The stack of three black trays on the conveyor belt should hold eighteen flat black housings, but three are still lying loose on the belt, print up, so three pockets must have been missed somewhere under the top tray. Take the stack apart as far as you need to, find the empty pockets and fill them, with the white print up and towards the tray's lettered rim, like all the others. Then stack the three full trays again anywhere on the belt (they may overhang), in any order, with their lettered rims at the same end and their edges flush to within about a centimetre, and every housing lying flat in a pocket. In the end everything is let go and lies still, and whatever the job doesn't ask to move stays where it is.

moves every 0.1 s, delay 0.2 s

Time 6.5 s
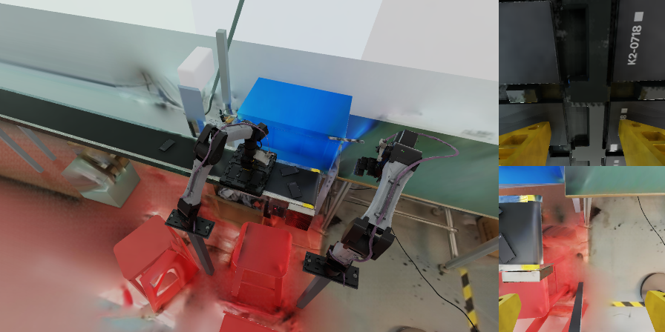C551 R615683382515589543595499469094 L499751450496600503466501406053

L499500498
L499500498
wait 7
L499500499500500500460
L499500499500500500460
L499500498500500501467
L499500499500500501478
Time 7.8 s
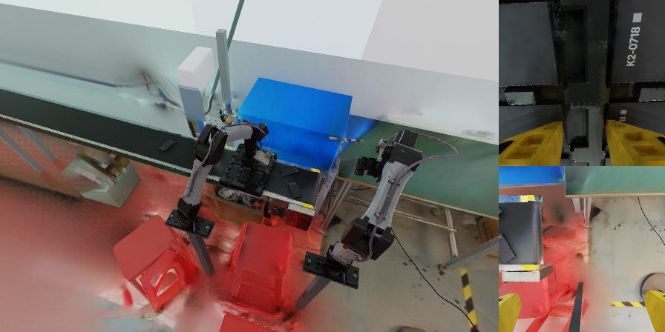C551 R615683382515589543595499469094 L499752449496600502466501406028

L499500499500500501478
L499500499500500501478
L499493499
L499487499
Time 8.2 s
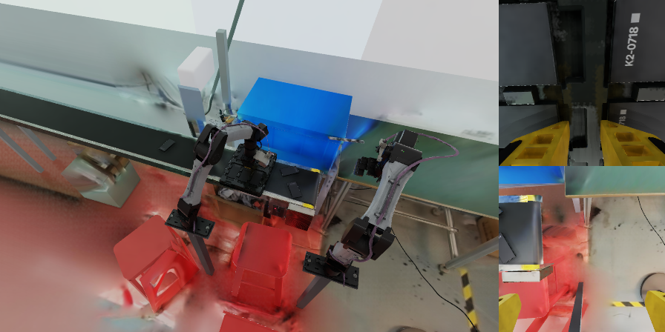C551 R615683382515589543595499469094 L499752449496600502466501406023

L498475499
L497463498
L490457494
L485455492503500498490
L468461488504500497490
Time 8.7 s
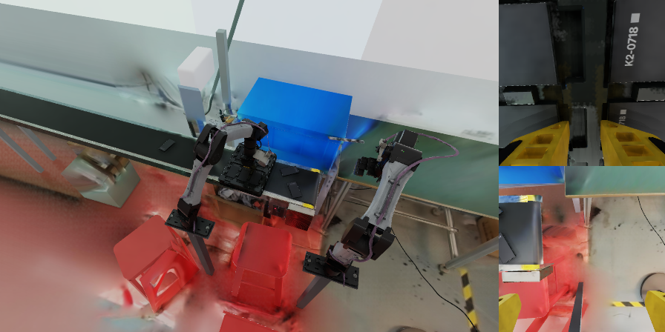C551 R615683382515589543595499469094 L498749448493600499466497406023

L453466485504500497490
L440474489504500497490
L437480496506500496490
L437484505507501496490
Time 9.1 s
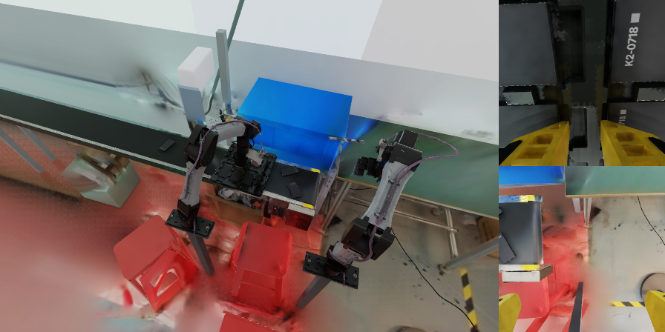C551 R615683382515589543595499469094 L486742442492600496467494406023

L438485511508503496490
L440487520508504496490
L439489525508505497490
L442499532508506497490
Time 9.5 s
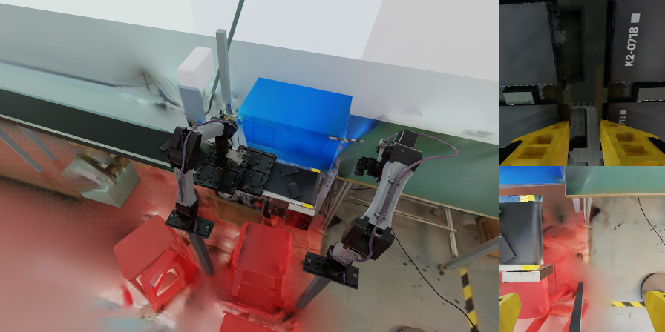C551 R615683382515589543595499469094 L463741440493600495471493405023

L445507536508507498490
L459517537507507499490
L470528537505507500490
L484531532505506500490
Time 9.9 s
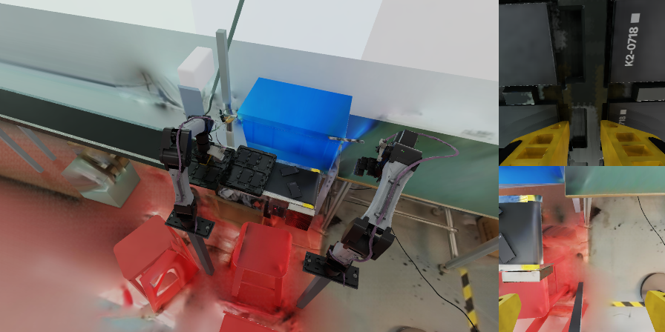C551 R615683382515589543595499469094 L443743448495600497471496404024

L492528528507505500490
L496518522508503500490
L498513516507502500490
L498505512505501500490
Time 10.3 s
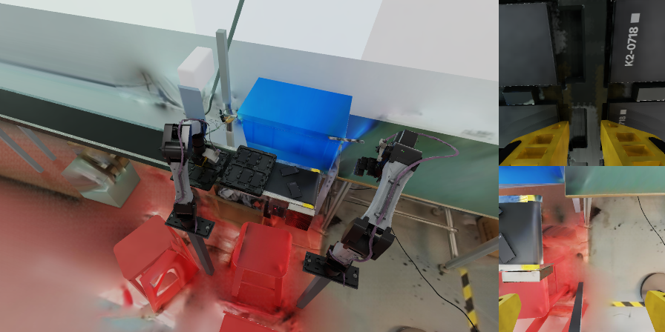C551 R615683382515589543595499469094 L438755454496600496467495406024

L498503512505500500490
L498501511504500500490
L498500509504500500490
L498500508504500500490
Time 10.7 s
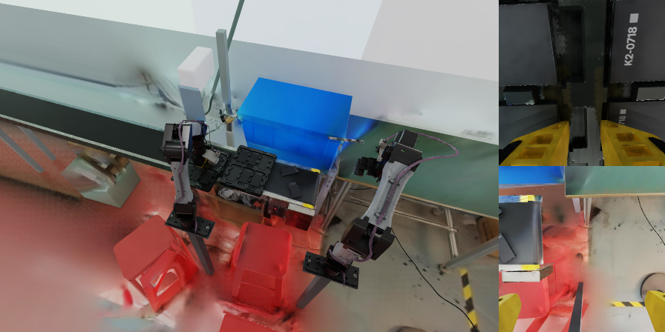C551 R615683382515589543595499469094 L437757455496600498466497406024

L498500508504500500490
L498499508503500501490
L498499508503500501490
L498498508503500501490
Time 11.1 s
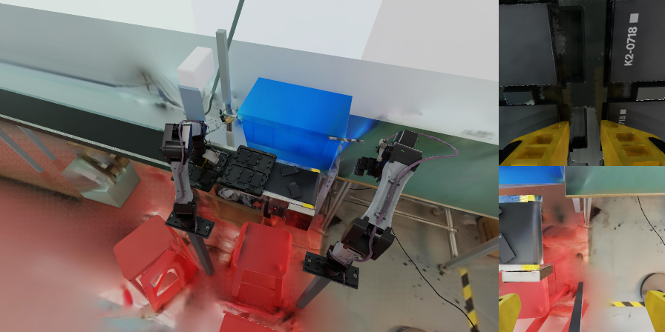C551 R615683382515589543595499469094 L437757456496600499466498406024

L498497508503500501490
L498497508503500501514
L498497508503500501510
L498497508503500501508
L498497508503500501500
L498497507503499501500
L498497507
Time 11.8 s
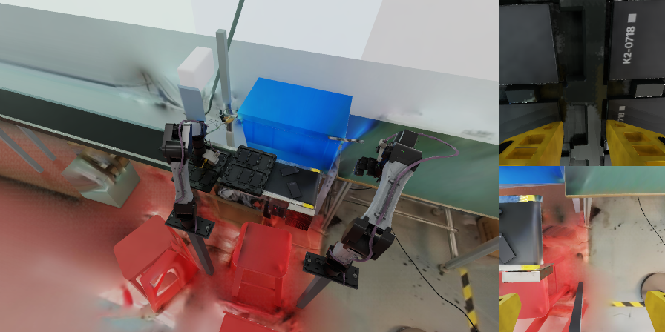C551 R615683382515589543595499469094 L437757456496600499465498406033

L498497506
L498491505
L498485504
L499473504
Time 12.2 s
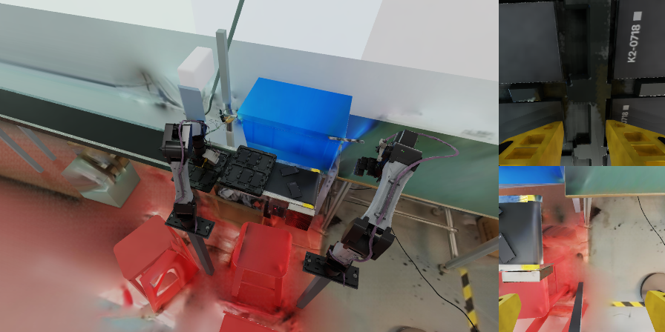C551 R615683382515589543595499469094 L438757457496600500465499406033

L500464502
L508459499501498500500
L516458495501496500500
L531467491500494499500
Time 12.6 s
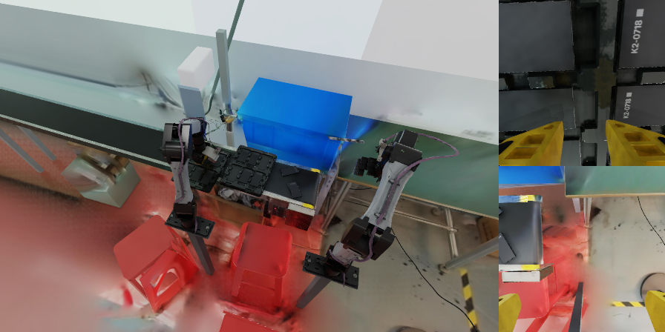C551 R615683382515589543595499469094 L438751459497600501466500406033

L545476489500491498500
L560485488499488497505
L570488488499484496505
L579488490500481494509
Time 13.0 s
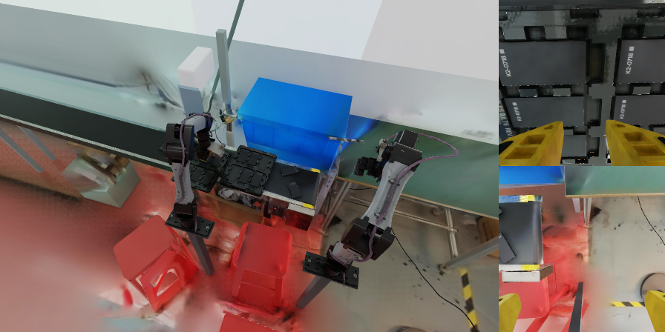C551 R615683382515589543595499469094 L449746456496600500469499405034

L583491490500478493506
L584497489498477494510
L583499488497476494507
L584499490498476494510
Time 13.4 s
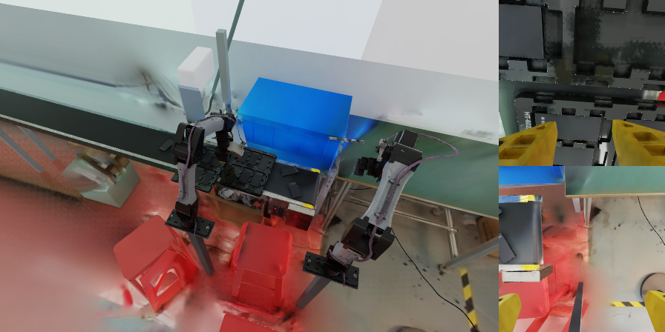C551 R615683382515589543595499469094 L472743454501600502478502402044

L583497489498476493507
L584496490498476493510
L583497489498476494507
L582498489498476494510
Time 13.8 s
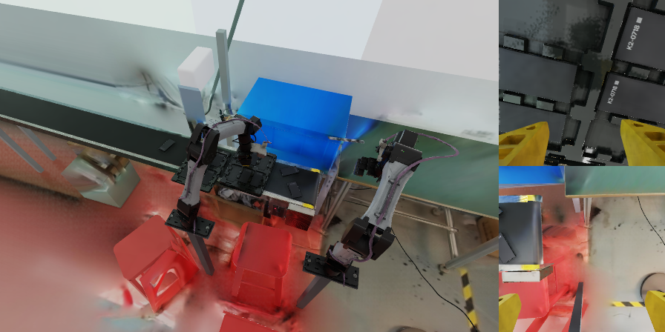C551 R615683382515589543595499469094 L500744450505600502494502400057

L580498488498477495507
L571501489498479495507
L563504490498480496500
L546513491498483498500
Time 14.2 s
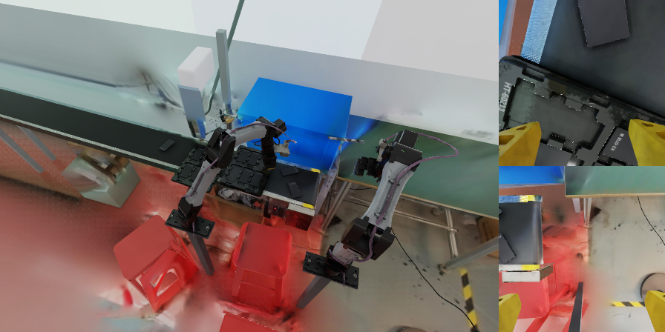C551 R615683382515589543595499469094 L532744446513599504513502401070

L536520492498486499500
L520525495499489500500
L513525499500491500500
L508519501501494500500
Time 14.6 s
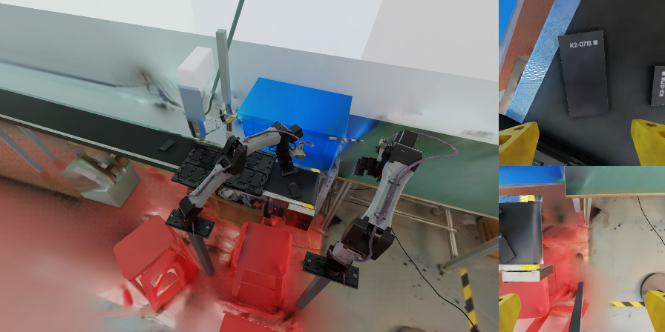C551 R615683382515589543595499469094 L545748443515599503523500403072

L507517502502496499500
L504514502502497500500
L503510501
L505504502502498499500
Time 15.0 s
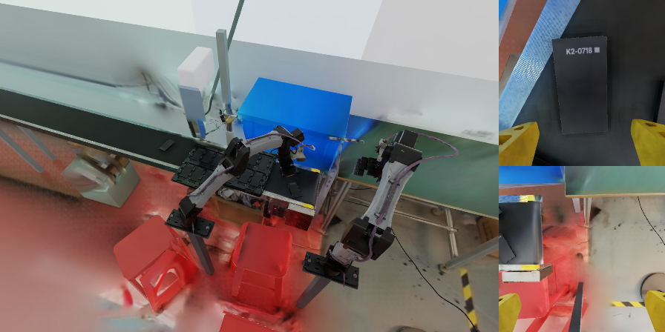C551 R615683382515589543595499469094 L546754442514599502528498404072

L504503502
L504503502
L503503501
L503503500
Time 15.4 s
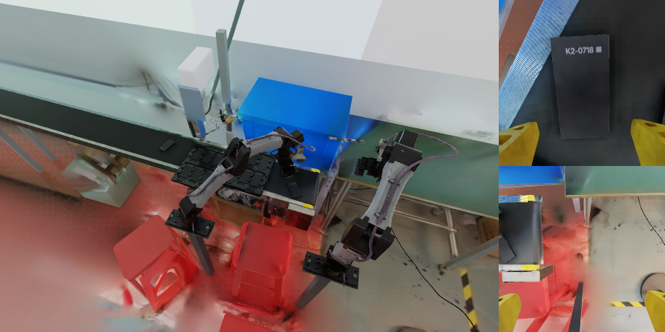C551 R615683382515589543595499469094 L547755442514599503528499404072

L503504501
L503504501
L503504501
L503504500
L503504500
L503504500
L503504500
L502504501
L501503501
L501503501
L502503500
